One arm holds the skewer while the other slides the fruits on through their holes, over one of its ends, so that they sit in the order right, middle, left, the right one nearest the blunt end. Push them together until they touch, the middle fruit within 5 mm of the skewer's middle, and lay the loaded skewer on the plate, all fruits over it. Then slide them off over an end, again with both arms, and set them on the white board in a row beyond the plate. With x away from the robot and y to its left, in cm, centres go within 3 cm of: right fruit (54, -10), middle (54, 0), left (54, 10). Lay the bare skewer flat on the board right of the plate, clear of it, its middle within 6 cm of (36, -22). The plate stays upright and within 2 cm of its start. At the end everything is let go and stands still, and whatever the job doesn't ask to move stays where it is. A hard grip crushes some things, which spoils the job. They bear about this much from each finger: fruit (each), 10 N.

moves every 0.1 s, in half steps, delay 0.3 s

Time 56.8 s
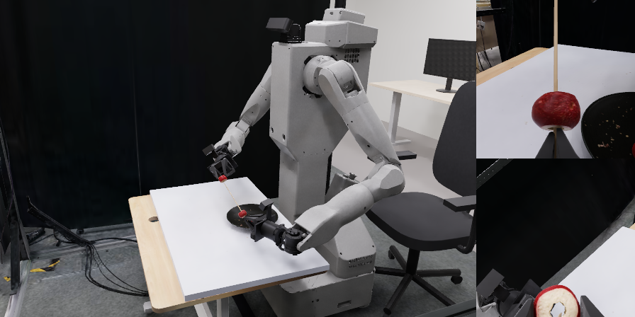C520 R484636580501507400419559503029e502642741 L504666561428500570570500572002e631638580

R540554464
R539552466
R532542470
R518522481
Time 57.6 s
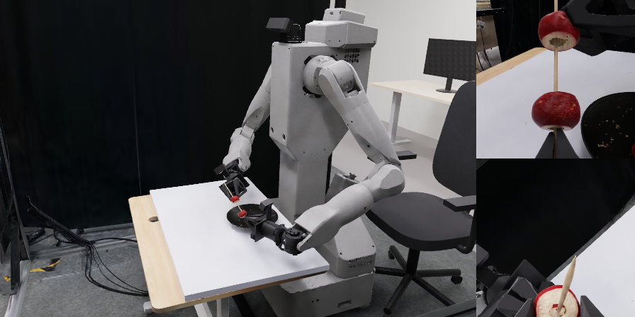C520 R495650570501506400419559503029e509646732 L504666561428500570570500572002e631638580

R513516488
R510514491e516508491
R507514492e516506491
R511514494
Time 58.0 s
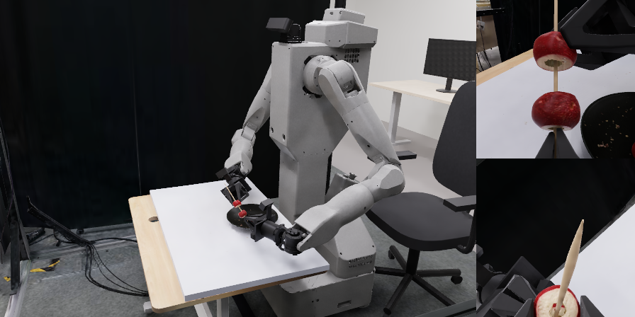C520 R497654567501506400419559503029e510647729 L504666561428500570570500572002e631638580

R509514493
R505508493
R503504497
hold
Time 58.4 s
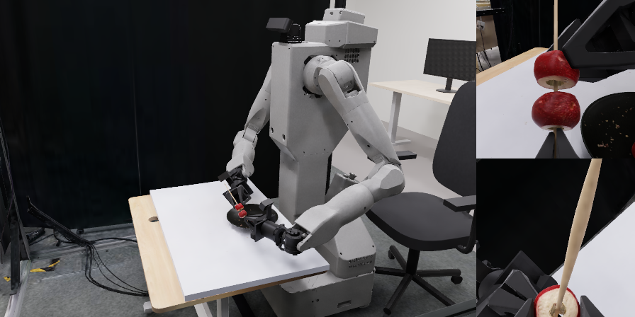C520 R498656566501506400419559503029e512648728 L504666561428500570570500572002e631638580

hold
hold
R500502500498500499512
R500502500498500499512
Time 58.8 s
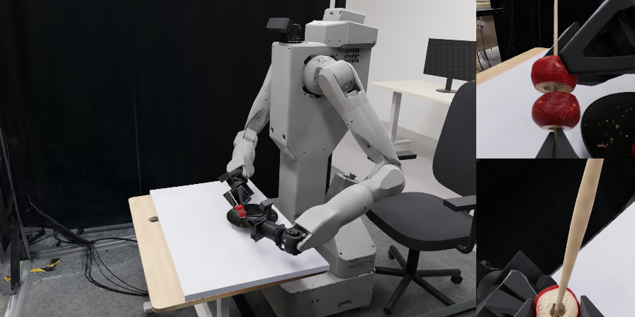C520 R498657565501506400419559503029e513648727 L504666561428500570570500572002e631638580

R500504500500500500508
hold
hold
hold
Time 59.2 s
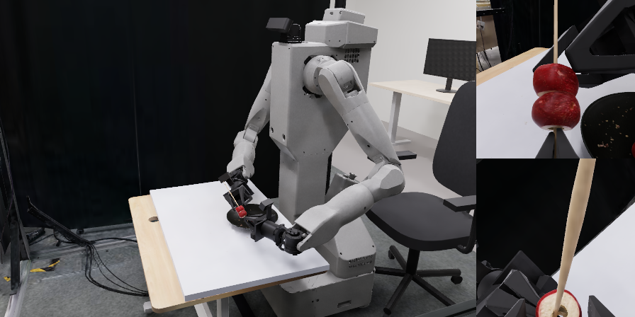C520 R499657565501506400419559502040e513648727 L504666561428500570570500572002e631638580

hold
R501498530
R501498561
R498502564502500501500
R504520566513500510500
R509518568520496521500
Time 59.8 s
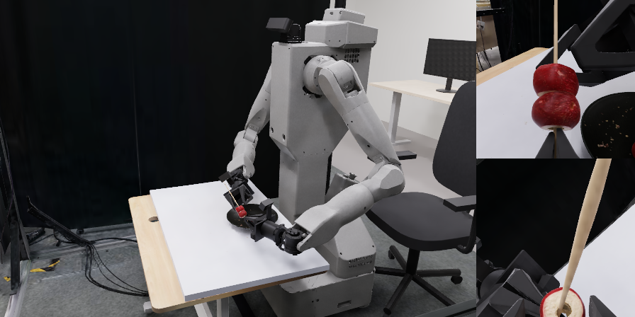C520 R500655569502505400419559501041e513648731 L504666561428500570570500572002e631638580

R513504548513494516500
R506510539514496519500
R507522537522496526500
R521514539523492529500
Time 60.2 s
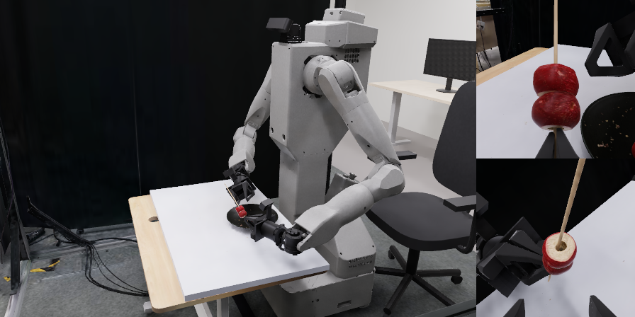C520 R503659581504514401414551504041e511646742 L504666561428500570570500572002e631638580

R516516541524494527500
R511518541524494527500
R514518540523494529500
R514518540525494529500
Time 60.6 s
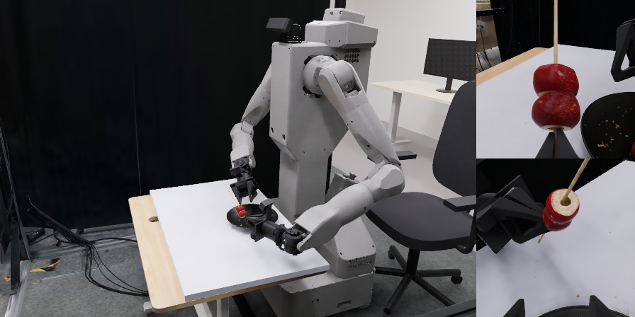C520 R505664588502531405406533509041e506643748 L504666561428500570570500572002e631638580

R517518539525494529500
R513522527520494525500
R509526516518494520500
R503522508514496514500
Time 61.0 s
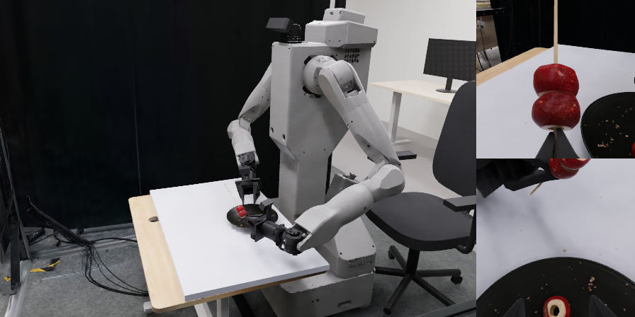C520 R509669596498548412401511508041e503640752 L504666561428500570570500572002e631638580

R498514495505500509500e506506491
R496512488e511510489
R501514487
R502514490
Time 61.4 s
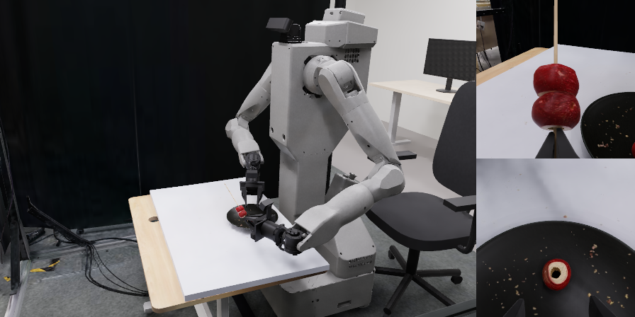C520 R511674598495556417400499506041e501639751 L504666561428500570570500572002e631638580

R502512490
R500510489
R502510490
R500508494
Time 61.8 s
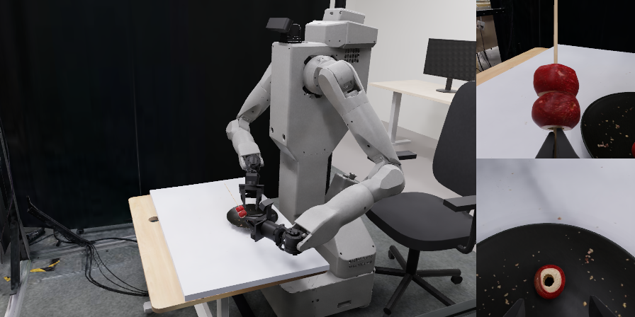C520 R510676596494556417400499507041e502640749 L504666561428500570570500572002e631638580

R501502496
hold
hold
hold
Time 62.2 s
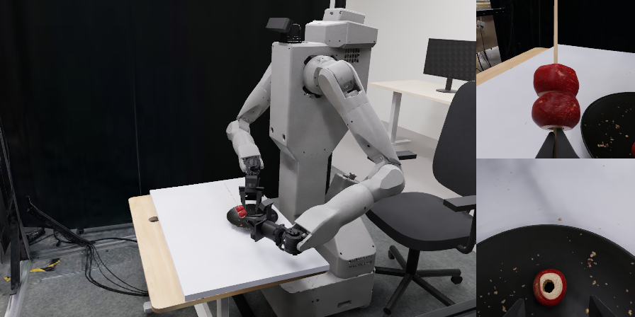C520 R510678595494556417400499507041e502641747 L504666561428500570570500572002e631638580

R503512493
R505524487
R507522488
R506516490
R502514490
R502514490
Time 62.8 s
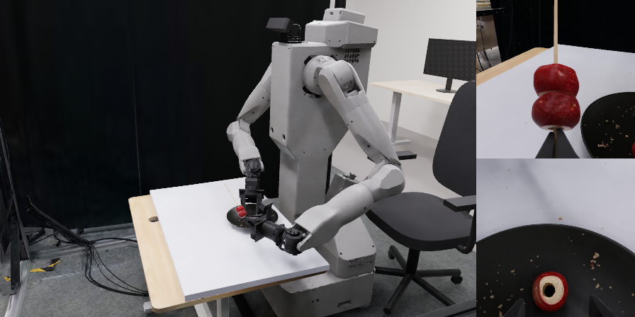C520 R510681593494556417400499507041e503642746 L504666561428500570570500572002e631638580

R503510493
R503508493
R501510492
R499510491
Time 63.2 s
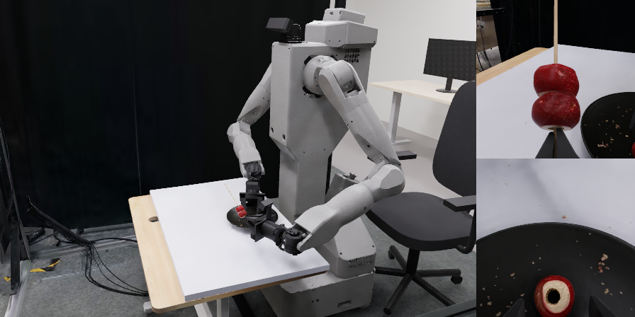C520 R511683591494556417400499507041e503642744 L504666561428500570570500572002e631638580

R500508494501498498493
R502504494500498500493
R499502497500500500489
R499500497500500500493
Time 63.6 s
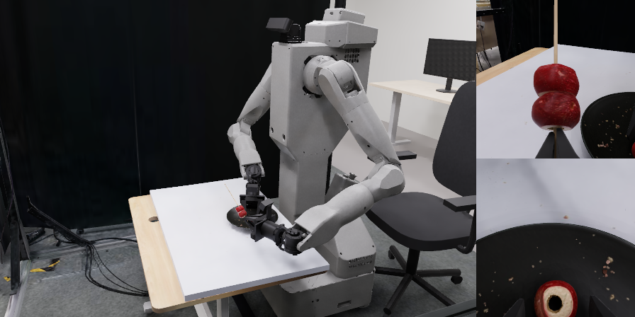C520 R511685590494556417400499506038e504643743 L504666561428500570570500572002e631638580

hold
hold
hold
hold
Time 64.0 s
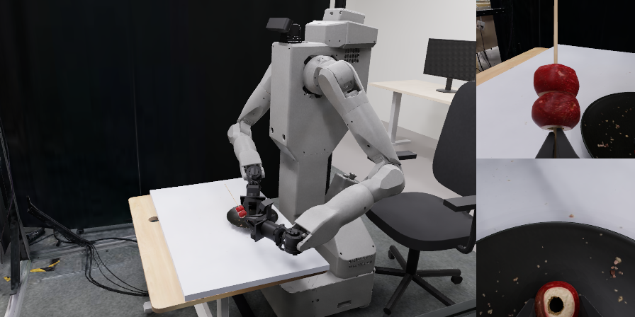C520 R512686590495556417400500506027e504643742 L504666561428500570570500572002e631638580

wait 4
R497464501498502499500
R496428500497502497500
R478404500486502486500
R455406499478504478500
R439422508477508476500
R442430511477508476500
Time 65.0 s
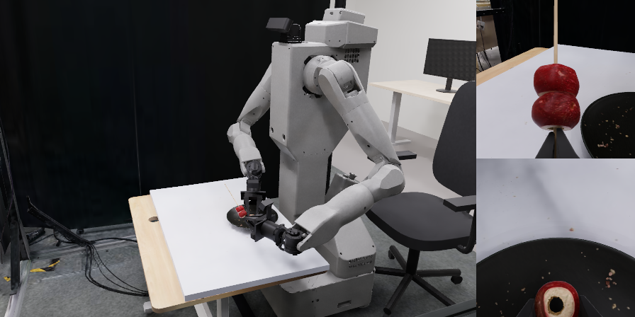C520 R512674588497552415400505506027e503642743 L504666561428500570570500572002e631638580

R451428508476506473500
R455428505477506471500
R454430507477506471500
R452428507476506473500
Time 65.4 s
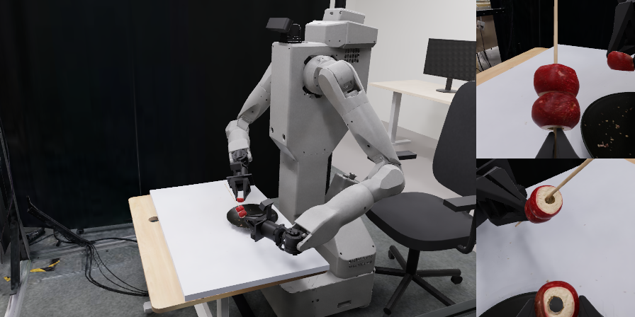C520 R498657589500537407403524509027e501640748 L504666561428500570570500572002e631638580

R450428506476506473500e516508504
R451428504476506473500e518510499
R457436500478506474500
R465440495478504474500
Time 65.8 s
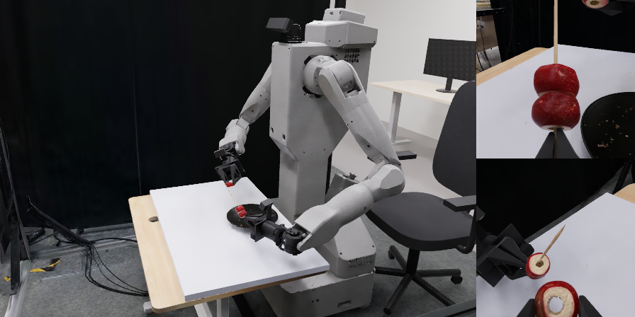C520 R487641590502521402411544507027e502640749 L504666561428500570570500572002e631638580

R487474488487502484500
R506506485495502496500
R515518484
R513514488
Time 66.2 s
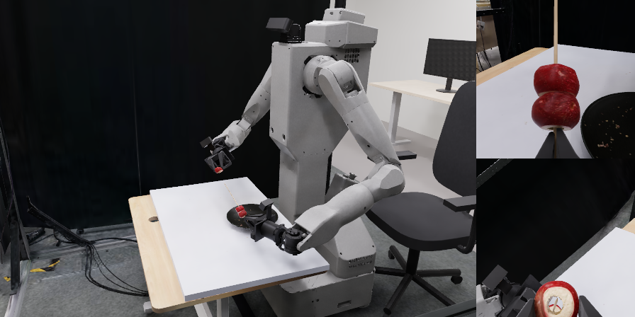C520 R478629589500506400419559503027e504642748 L504666561428500570570500572002e631638580

R508510490
R506510491
R508510490
R508510490
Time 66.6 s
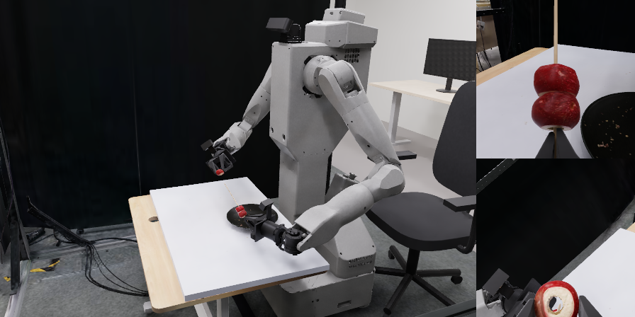C520 R481632586501506400419559503027e505643746 L504666561428500570570500572002e631638580

R509506495
R503504499
hold
hold
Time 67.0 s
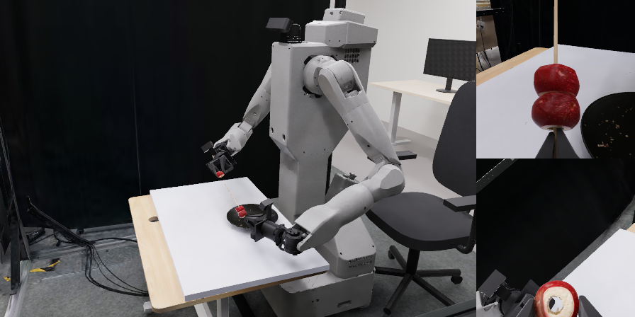C520 R481633585501506400419559503027e506643744 L504666561428500570570500572002e631638580

R505508498
R507514492
R513522484
R517522479
R520522476
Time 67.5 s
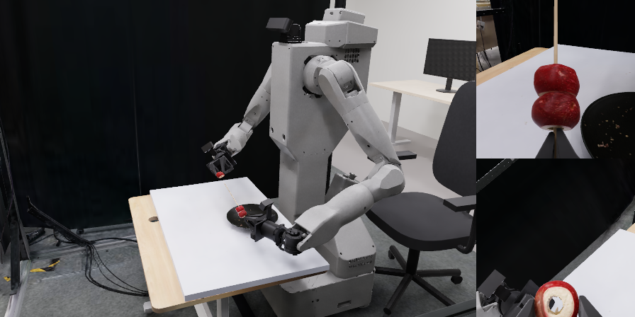C520 R482634584500506400419558503027e506644743 L504666561428500570570500572002e631638580

R520522476
R523530475
R528536474
R534544468
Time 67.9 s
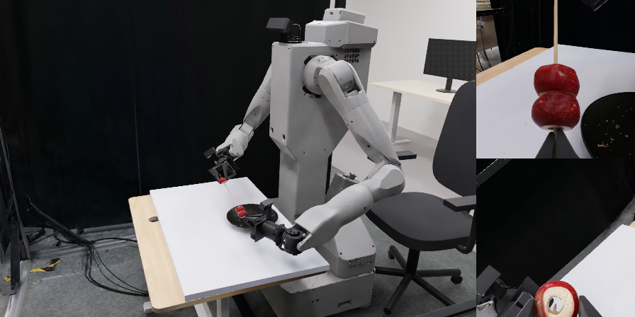C520 R485639580500506400419558503027e508645740 L504666561428500570570500572002e631638580

R536544469
R530536473
R523526479
R518522481
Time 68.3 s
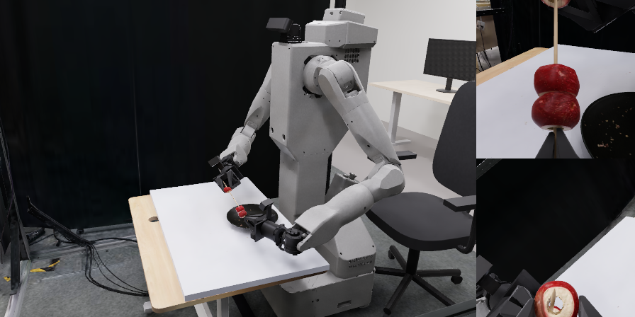C520 R490647574500506400419558503027e511647736 L504666561428500570570500572002e631638580

R515518484
R512516487
R513514490
R512512492
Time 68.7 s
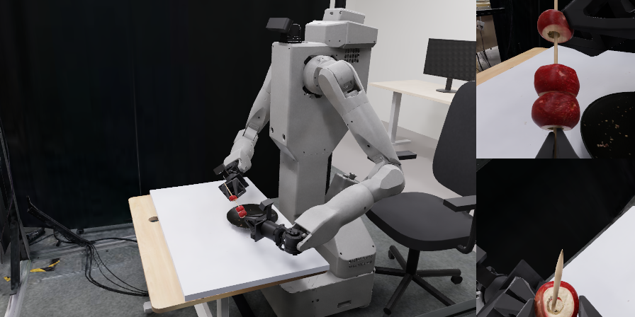C520 R494652570500506400419559503027e513649732 L504666561429500570570500571002e631638580

R510510491
R510510491
R510512491
R509508495
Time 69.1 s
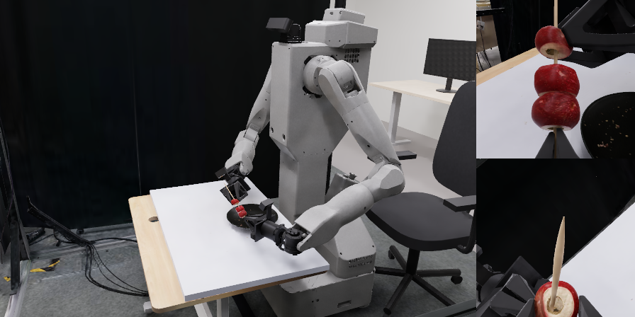C520 R496654569500506400419559503027e514649730 L504666561429500570570500571002e631638580

R505504498
hold
hold
hold
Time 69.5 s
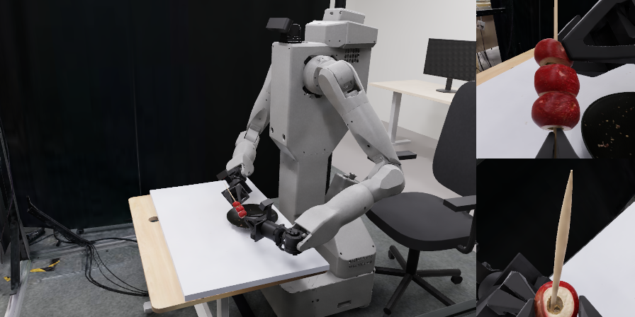C520 R497655567500506400419559503027e515649729 L504666561428500570570500572002e631638580

R500500500501500498514
R500500500501500498514
R500500500500500500509
hold
hold
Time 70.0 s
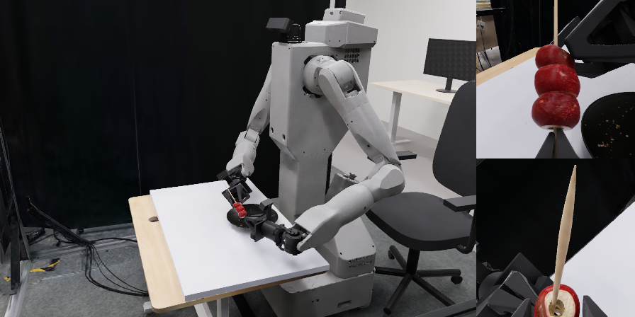C520 R497655567501506400419559503039e515649729 L504666561428500570570500572002e631638580

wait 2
R501498530
R500496560
R500502560
R498512564509498506500 L511504515495496491499
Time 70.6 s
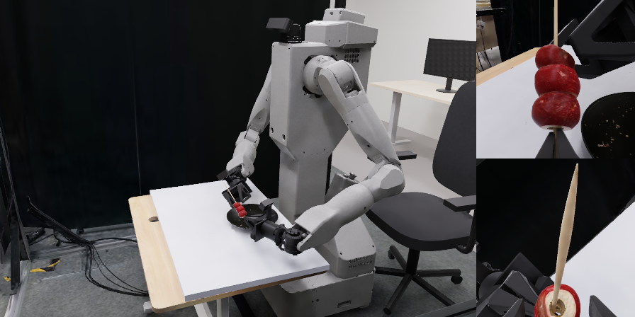C520 R498655568501505400419559502041e515649731 L504666561428500570570500572002e631638580

R507508569513496512500 L520508532490490483499
R512492567510494513500 L531512541489490480499
R510504573515494517500 L538518545489486478499
R513510574522492522500 L536516549486484475499
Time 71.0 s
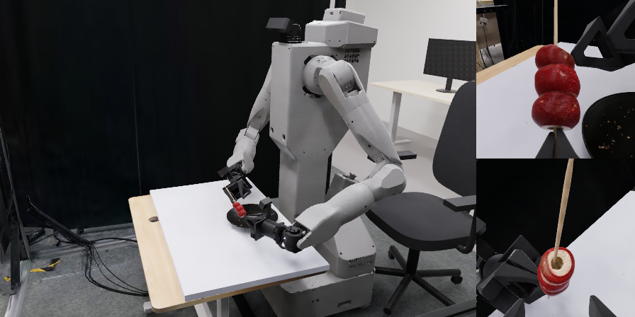C520 R499655581502509400417556503041e514648742 L504665563426506567567500574002e636636581

R513506555516494515500 L529508540492490482499
R507500552515494517500 L530510542492490482499
R510502560519492523500 L529514542487484478499
R510496551512492518500 L527506539491490484499
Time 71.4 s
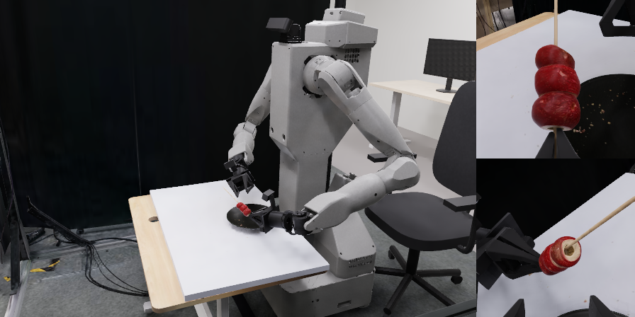C520 R503657594506521402412547504041e511644755 L511668572422523559560497580002e648631586

R504502555515496517500e491476548 L532510543492490482499
R511508565520494521500e492472553 L530514542488484476499
R517496550513492516500 L525504540491490484499
R513504555516494515500 L529508542491488484499e531492551
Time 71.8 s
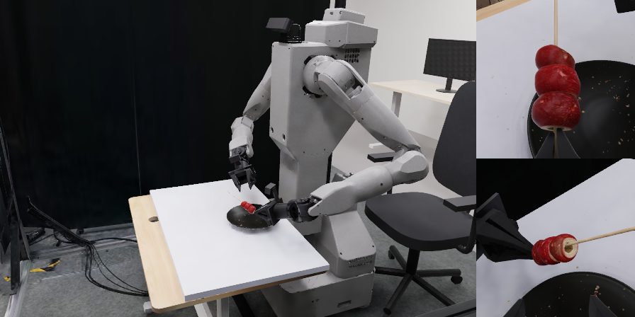C520 R503657604506532406406534506041e508639764 L515671577421538548550496586002e657627591

R511508565520494521500 L530514538486482477499e531494562
R512496550513494516500 L523502539493488484499
R507500552515494517500 L525508545494490483499
R510506562520492521500 L529516540487484478499
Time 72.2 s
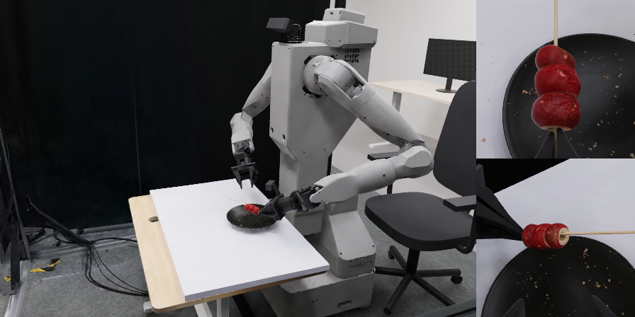C520 R508658615506544410402521504041e506634772 L520672584423554534540499592002e663624597

R512496550513492516500 L521504534491488485499e517498550
R506500554515494517500 L513520542496492488499e503510553
R511506565520494521500 L502542533491488484499
R513498548513494516500 L497528525494490489499
